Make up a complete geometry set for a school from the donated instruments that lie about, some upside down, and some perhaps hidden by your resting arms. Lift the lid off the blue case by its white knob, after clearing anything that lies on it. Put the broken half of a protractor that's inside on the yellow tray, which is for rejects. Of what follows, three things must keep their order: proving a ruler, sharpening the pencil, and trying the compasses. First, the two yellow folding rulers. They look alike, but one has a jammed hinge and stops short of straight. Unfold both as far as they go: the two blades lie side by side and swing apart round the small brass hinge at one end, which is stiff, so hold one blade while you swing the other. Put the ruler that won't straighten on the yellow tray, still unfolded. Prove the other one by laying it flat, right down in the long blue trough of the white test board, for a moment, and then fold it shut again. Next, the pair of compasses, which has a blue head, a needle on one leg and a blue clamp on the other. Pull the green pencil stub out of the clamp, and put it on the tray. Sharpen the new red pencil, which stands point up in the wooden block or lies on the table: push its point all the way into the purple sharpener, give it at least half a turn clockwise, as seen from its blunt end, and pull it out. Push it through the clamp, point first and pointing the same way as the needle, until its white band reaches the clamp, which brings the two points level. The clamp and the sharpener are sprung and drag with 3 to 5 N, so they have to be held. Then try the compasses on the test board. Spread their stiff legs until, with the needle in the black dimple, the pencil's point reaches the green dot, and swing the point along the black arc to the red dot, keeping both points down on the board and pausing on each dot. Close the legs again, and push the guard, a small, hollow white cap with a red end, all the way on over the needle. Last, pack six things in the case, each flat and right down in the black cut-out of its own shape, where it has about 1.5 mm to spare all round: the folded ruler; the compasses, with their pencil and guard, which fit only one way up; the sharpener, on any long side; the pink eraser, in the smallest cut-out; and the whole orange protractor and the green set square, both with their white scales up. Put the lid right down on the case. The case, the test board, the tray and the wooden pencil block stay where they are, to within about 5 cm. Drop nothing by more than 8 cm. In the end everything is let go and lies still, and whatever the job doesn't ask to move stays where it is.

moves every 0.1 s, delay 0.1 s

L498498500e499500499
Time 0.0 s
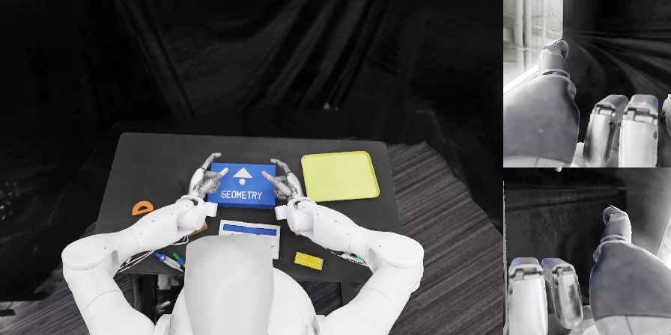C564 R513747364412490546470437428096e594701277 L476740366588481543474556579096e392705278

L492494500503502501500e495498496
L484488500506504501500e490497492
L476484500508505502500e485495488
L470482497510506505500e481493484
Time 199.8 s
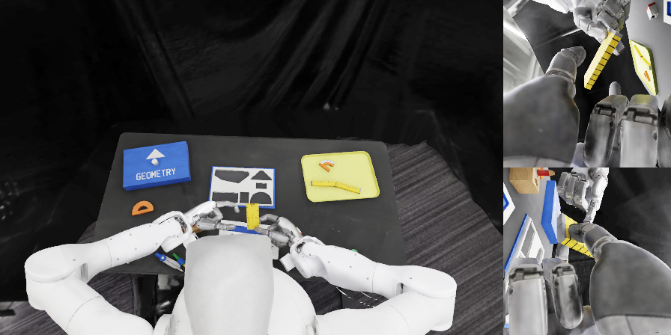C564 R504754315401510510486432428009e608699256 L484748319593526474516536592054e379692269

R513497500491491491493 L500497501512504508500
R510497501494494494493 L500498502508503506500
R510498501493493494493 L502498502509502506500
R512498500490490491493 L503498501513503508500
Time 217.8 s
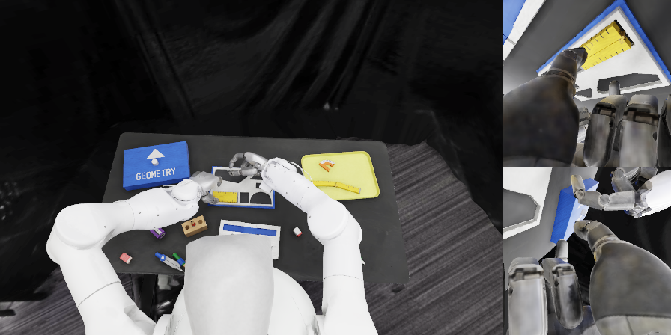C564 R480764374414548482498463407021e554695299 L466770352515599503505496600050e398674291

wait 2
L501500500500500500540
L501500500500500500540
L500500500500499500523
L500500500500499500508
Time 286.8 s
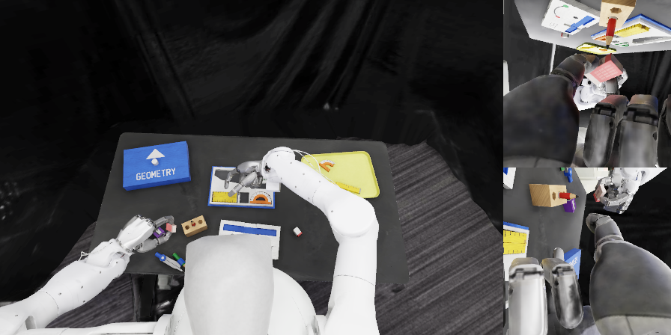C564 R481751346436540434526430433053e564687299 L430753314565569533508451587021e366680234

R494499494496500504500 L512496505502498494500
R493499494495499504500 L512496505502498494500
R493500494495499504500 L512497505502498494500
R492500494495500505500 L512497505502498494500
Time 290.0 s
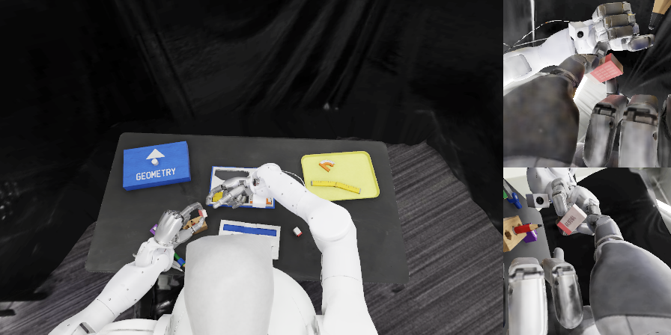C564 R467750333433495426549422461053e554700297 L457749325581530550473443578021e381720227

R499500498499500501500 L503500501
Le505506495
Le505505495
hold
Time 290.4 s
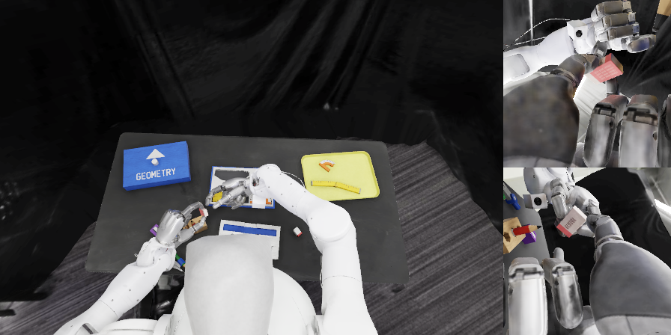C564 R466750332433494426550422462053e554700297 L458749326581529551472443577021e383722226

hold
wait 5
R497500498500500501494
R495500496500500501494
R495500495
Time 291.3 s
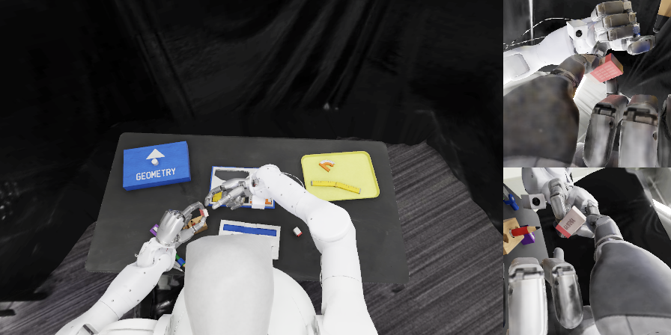C564 R465750331433493426551423462051e554700297 L458749326581529551472443577021e383722226

R496500496
R497500497500500501500
R498500498
R498501497
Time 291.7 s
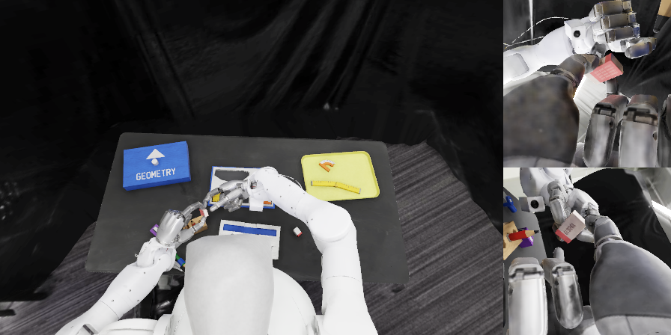C564 R464750330433492426552423462050e554700297 L458749325581529551472443577021e383722226

R497500497
R498500498
R498500498
R498500498501500501500
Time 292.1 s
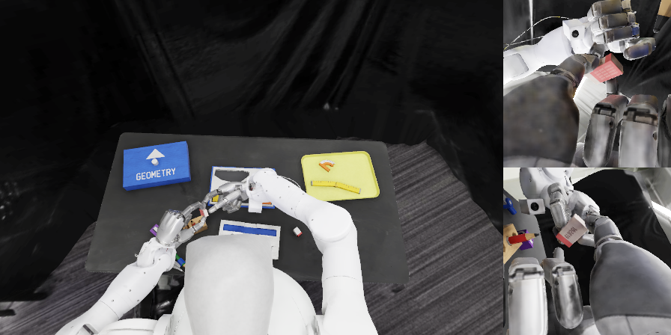C564 R463750328434492426552423462050e555701297 L458749325581529551472443577021e383722226

R498500499
R498501498
R498501498
R498501498
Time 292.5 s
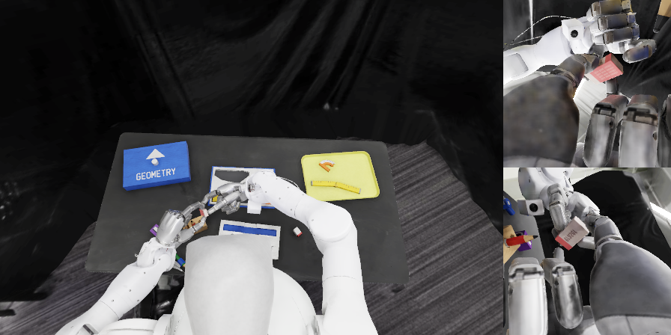C564 R462750327434491426553424462050e555701297 L458749325581529551472443577021e383722226

R498501498
R498500499500500500493
R497500499500501500493
R497500499
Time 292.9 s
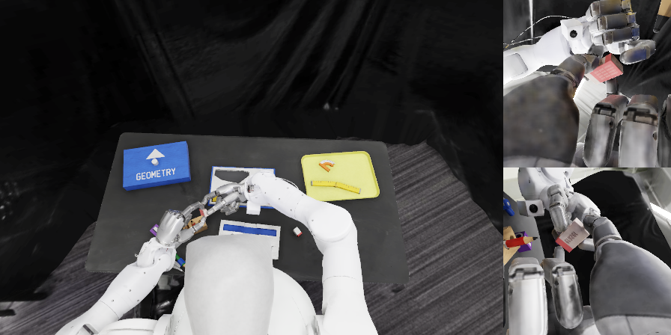C564 R461750327434491426553424462044e555701297 L458749325581529551472443577021e383722226

R498500499
R499500500500500500487
R500500500500500500487
R500500500500500500493
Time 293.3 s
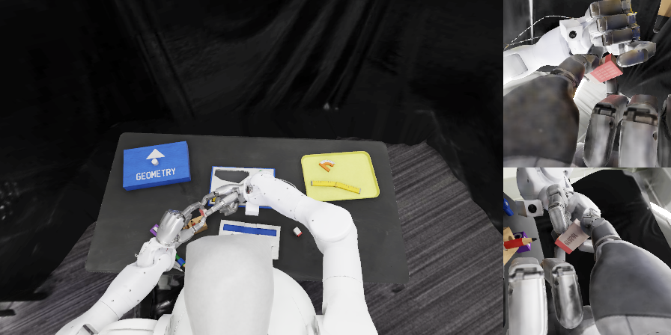C564 R460749326433491426553424462038e555701297 L458749325581529551472443577021e383722226

R500500500500500500493
R500500500500500500493
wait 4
L500500500500500499518
L500500500500500499518
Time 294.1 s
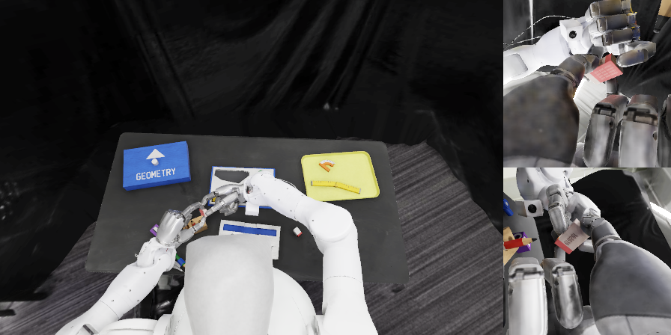C564 R460749326433491426553424462038e555701297 L458749325581529551472443577023e383722226

L500500500501500500509
hold
hold
hold
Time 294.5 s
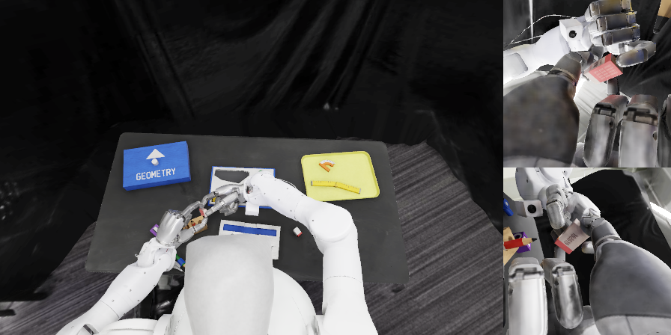C564 R460749326433491426553424462038e555701297 L458749325581529551472443577034e383722226

hold
L495498497
L490496494
L492497495
L492498495
L489497494
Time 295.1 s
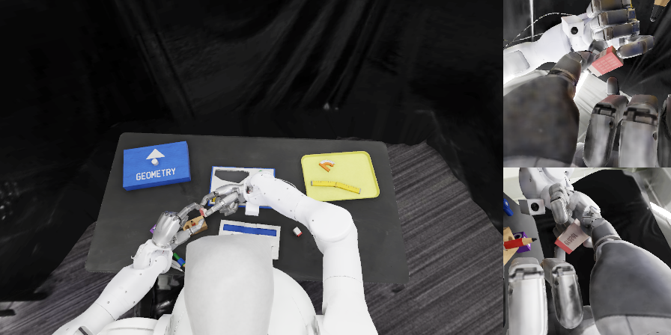C564 R460749326433491426553424462038e555701297 L455747323581528551472443577034e381720224

L490497494e498496490
R502504504504500498490 L495498497e503502490
R505508508507501496490
R506508509508501495490
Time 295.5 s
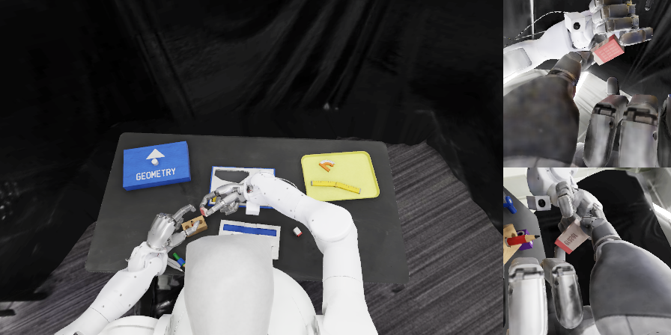C564 R461751327433495426551425458038e555700297 L451746322581528551472443577034e380719221

R506508509508501495490
R506508509508501495490
R506509509508501495490
R506509509508501496490 Le505505495
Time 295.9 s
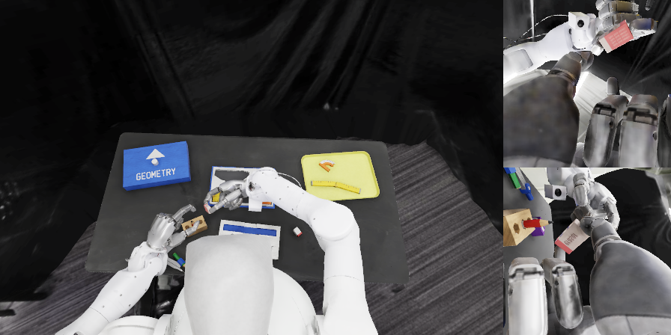C564 R463755331432509427545427448038e556698298 L451746322581528551472443577034e381719221

R506508509508501496490 Le505506494
R506508509508501495490
R507508509508501495490
R507508509508501495490
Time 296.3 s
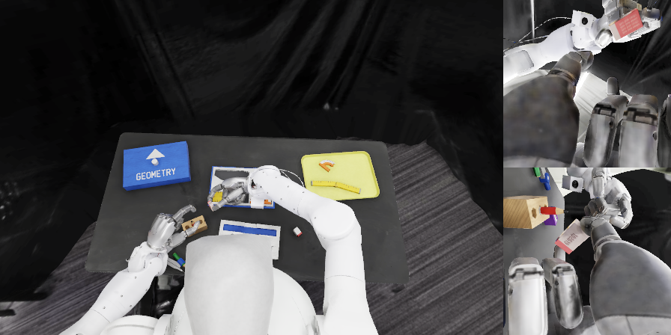C564 R466758335432523430540431439038e556697298 L452746322581529551472443577034e381720220

R506508508508501495490
R506508508508500495490
R507508509508500495490
R506508509509500496490
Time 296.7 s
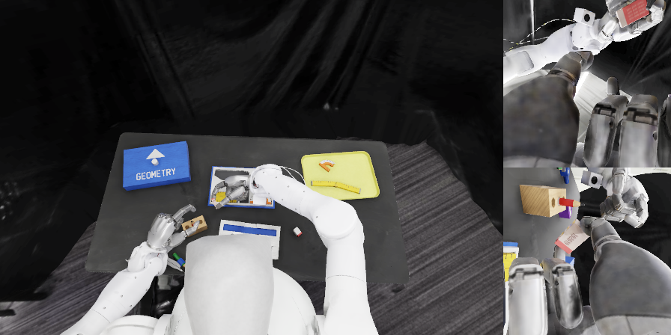C564 R469762339433536435534437430038e557695299 L451746322581528551472443577034e382720220

R506507508508500496490
R507506508508499496490
R508507509509499495490 Le504504496
R508507509509499495490 Le504504496
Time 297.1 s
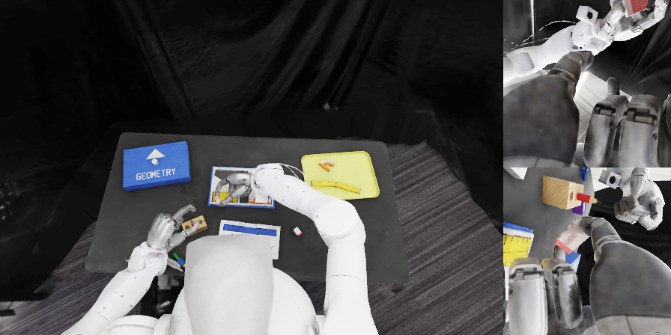C564 R471765343436548440531445423038e557694299 L451746322581529551472443577034e382720220

R506505507507499496490
R506504507508498496490
R508505509510497496490
R508505509510497496490
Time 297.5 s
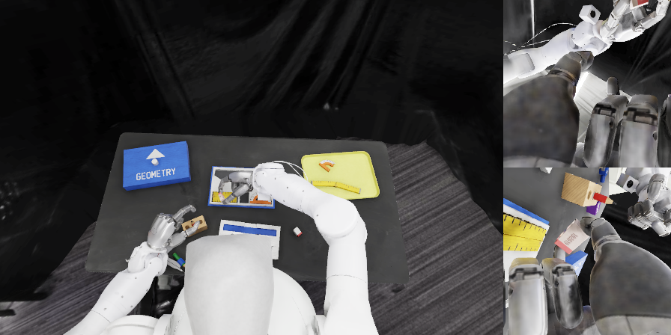C564 R474768346441559445530453417038e558692299 L451746322581528551472443577034e383721219

R505503505506498497490
R506503506506497496490
R508504508510496495490
R508503509511496496490
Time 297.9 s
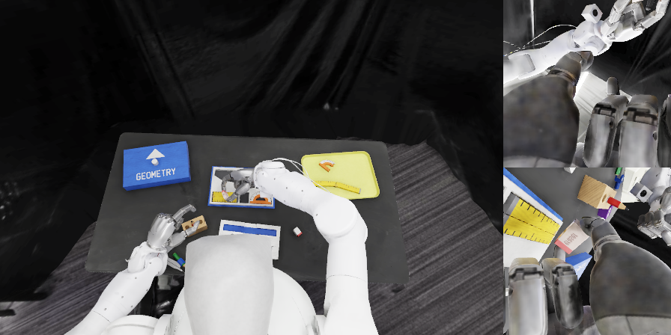C564 R477770350447569451532462413038e557690300 L451746322581528551472443577034e383721219

R510503509510495495490
R510503509511494494490
R508503507510495496490
R509503507509495496490
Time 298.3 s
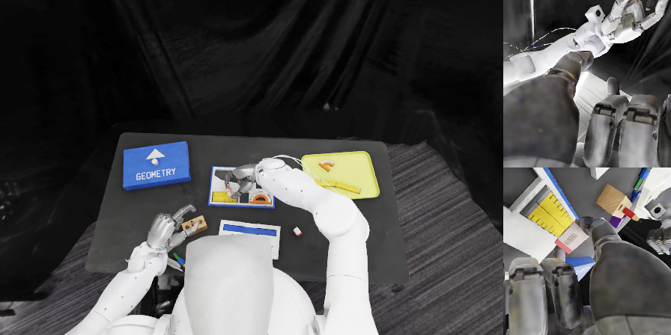C564 R481771354456580459536475410038e557688300 L451746322581529551472443577034e383721219

R510502509511493495490
R508501507510494495490
R509502507509494495490
R511502509511493495490
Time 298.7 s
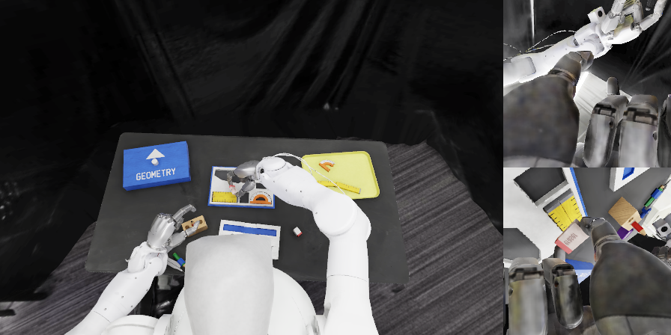C564 R485773357465588468543485411038e557686301 L451746322581529551472443577034e383721219

R508501507509495496490
R508501506509494496490
R510502507511492495490
R508501506508494496490
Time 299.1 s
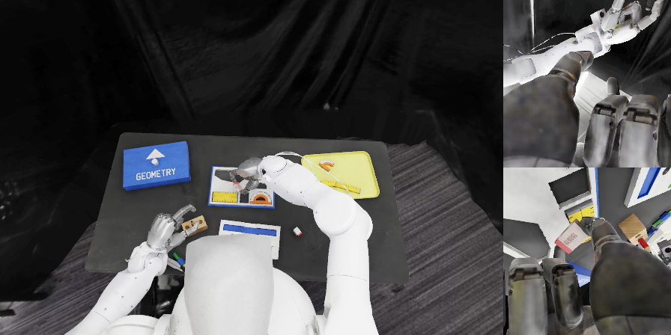C564 R489773360473594480551496414038e557684301 L451746322581529551472443577034e383721219

R508501506508493496490
R511501507511491494490
R508501505508494496490
R508501505508493496490
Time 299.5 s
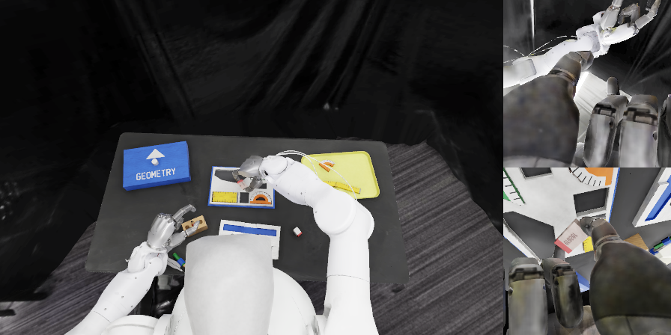C564 R493774363481598490561504421038e557682301 L451746322581529551472443577034e383721219

R511501506511490494490
R507500504507493496490
R508500504507492496490e503501499
R510501504510488495490e504499499
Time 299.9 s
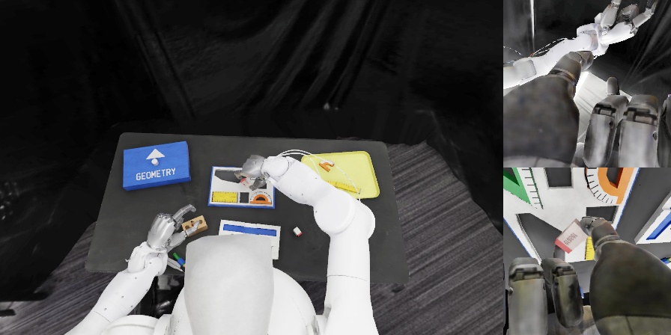C564 R497774365488599501570509430038e557681301 L451746322581529551472443577034e383721219

R507501502506493497490
R506500502505493496490
R509500502507489495490
R507500501505491497490
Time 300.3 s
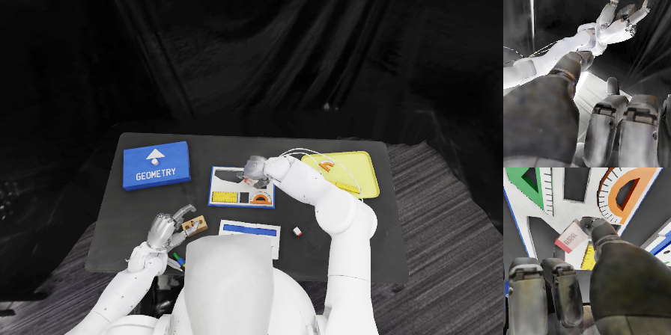C564 R500775366493599511580512442038e558680301 L451746322581529551472443577034e383721219

R506500501505492497490
R507499501506490495490
R507499500505490496490
R506500499504490496490
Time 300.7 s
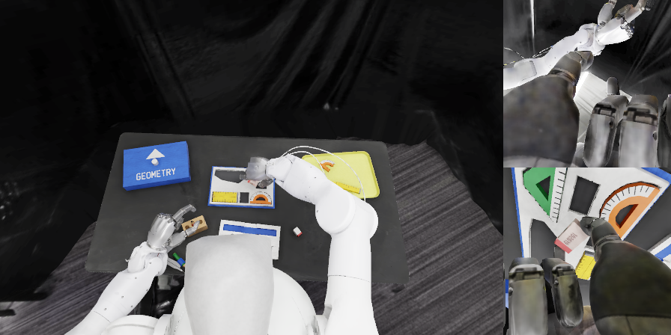C564 R503775367497598518588511455038e557678302 L451746322581529551472443577034e383721219

R506500500504491496490
R505499500503492497490
R505499500503493497490
R504499500503494497490
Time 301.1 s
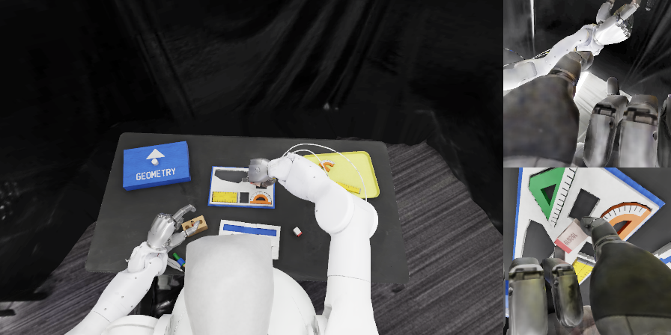C564 R506775366499597523594509467038e557677302 L451746322581529551472443577034e383721219

R504500500503494498490
R504500499502494498490
R503499499502495498490
R503499500502495498490
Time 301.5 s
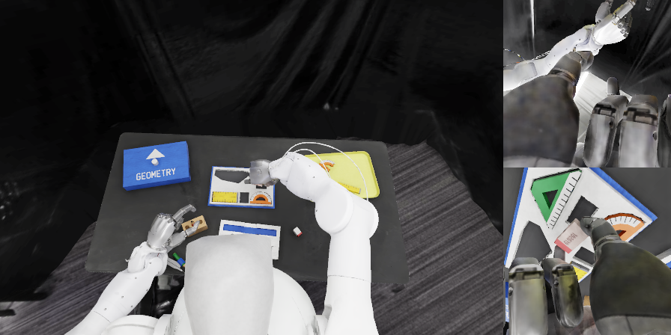C564 R508775366500596527597507476038e557677302 L451746322581529551472443577034e383721219

R503500500502495498490
R502500500502497499490
R502499501502497499490
R503499501502496498490
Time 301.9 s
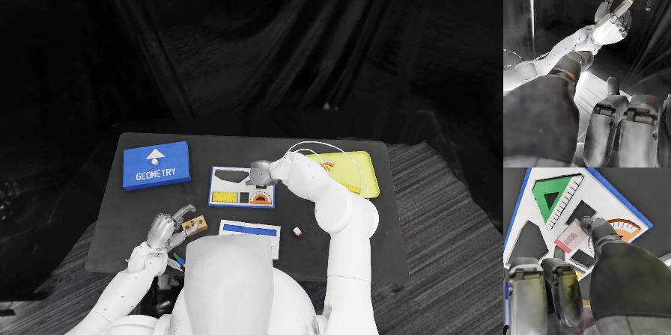C564 R509775366500595530598505482038e556676302 L451746322581529551472443577034e383721219

R503500500502496498490
R503500499502495498490
R503499500502495498490
R503499500502495498490
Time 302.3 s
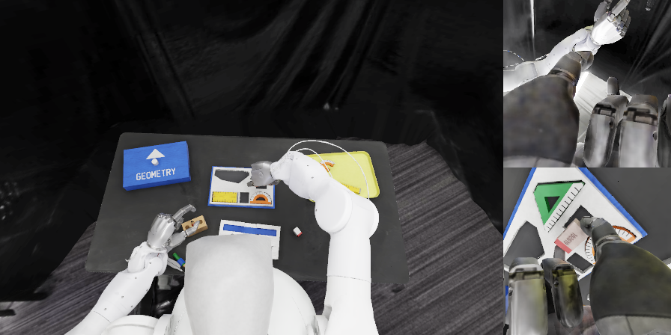C564 R510775366501595533599503489038e556675302 L451746322581529551472443577034e383721219

R502500500502496498490
hold
hold
hold
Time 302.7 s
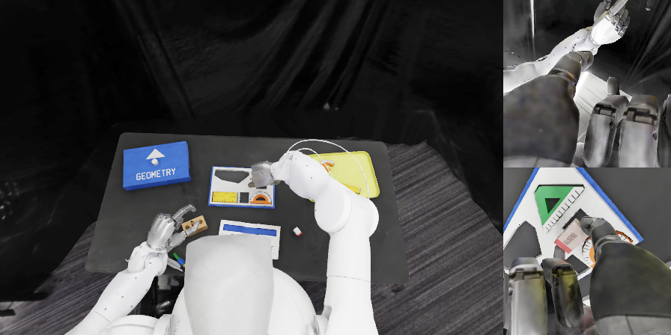C564 R511775366502594535600501493038e556675302 L451746322581529551472443577034e383721219

hold
R500502500
R501505500
R501506500501500501490
R500505500
R500503499
R500503499
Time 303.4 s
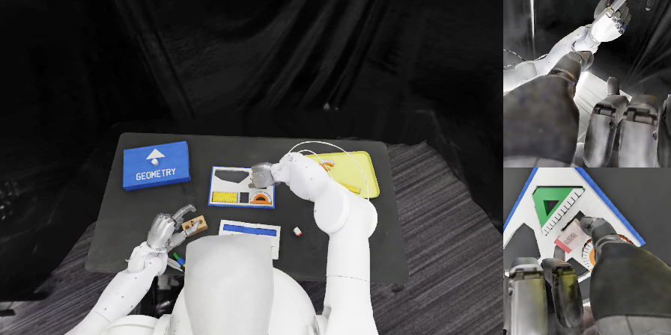C564 R511777366501593536600502493037e556676302 L451746322581529551472443577034e383721219

R500504500
R500504500
R500504499
R501504500
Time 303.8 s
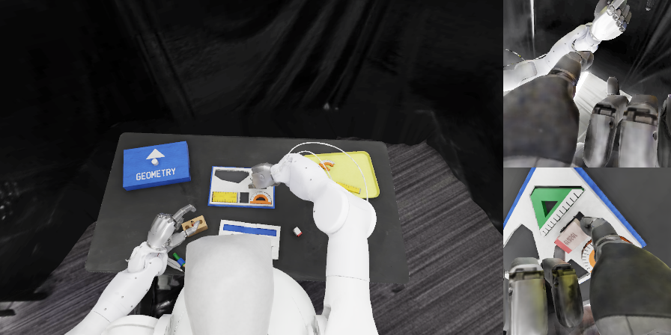C564 R511778366501593536600502493037e555677302 L451746322581529551472443577034e383721219

R501503500501499501490
R500503499
R500503500
R500503500
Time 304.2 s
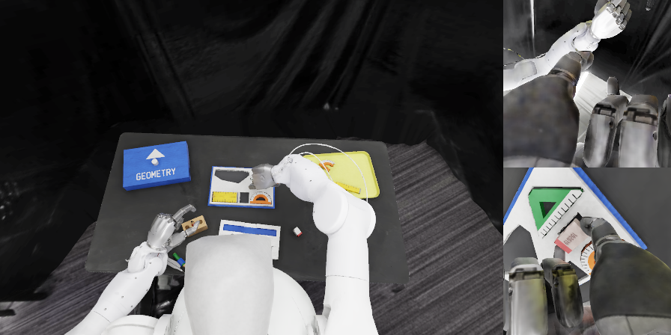C564 R511779366500593536600503494037e555678302 L451746322581529551472443577034e383721219

R500504499
R500504500
R500503500
R500503499
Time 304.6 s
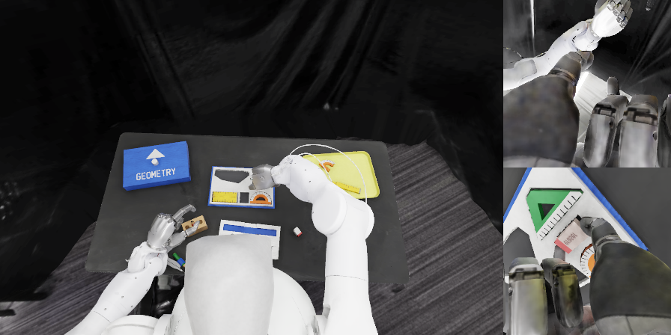C564 R511781366500593537600503494037e555680302 L451746322581529551472443577034e383721219

hold
hold
hold
hold
R500500500500500500514
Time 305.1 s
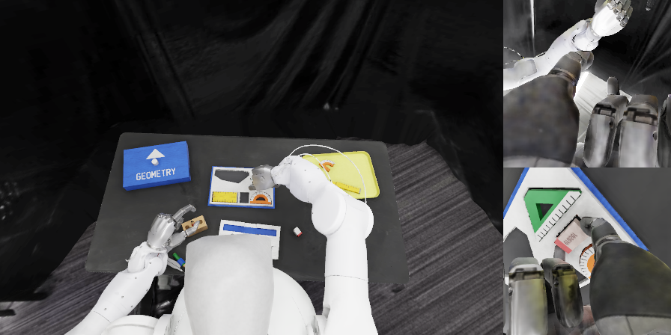C564 R511781366500593536600503494037e555680302 L451746322581529551472443577034e383721219

R500500500500500500508
hold
hold
hold
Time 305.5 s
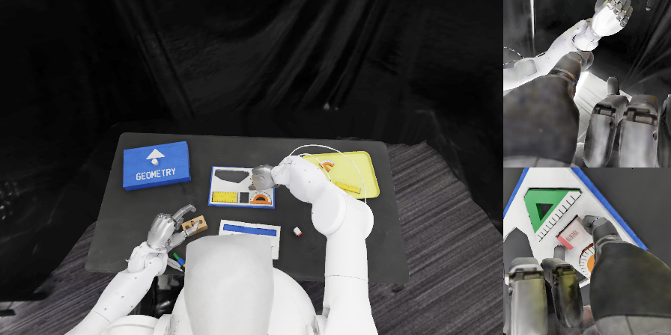C564 R511781366499593536600503494043e555680302 L451746322581529551472443577034e383721219

hold
R500497500500500500507
R500494500500500500507
R501490501
R500487501
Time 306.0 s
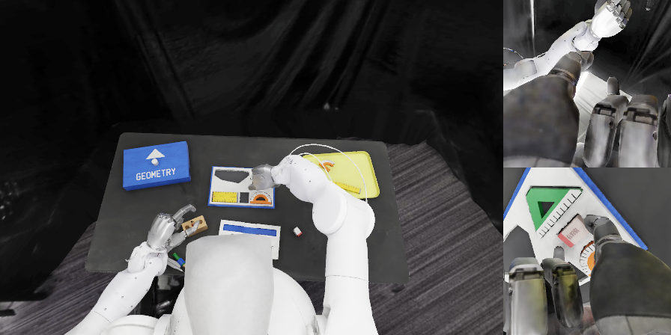C564 R511779366499593536600503494047e555678302 L451746322581529551472443577034e383721219

R500486501
R501486500
R501486500
R500486501
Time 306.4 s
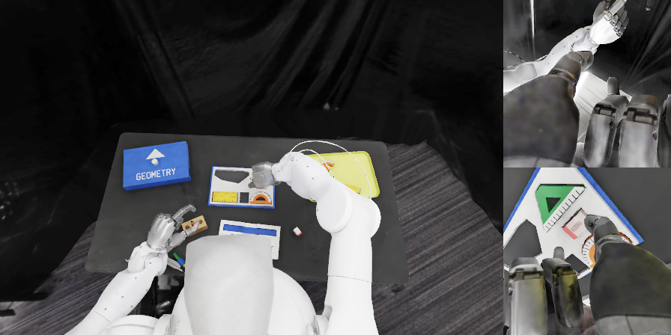C564 R511774366499593536600503494047e557674302 L451746322581529551472443577034e383721219

R500489500
R500495500
hold
hold
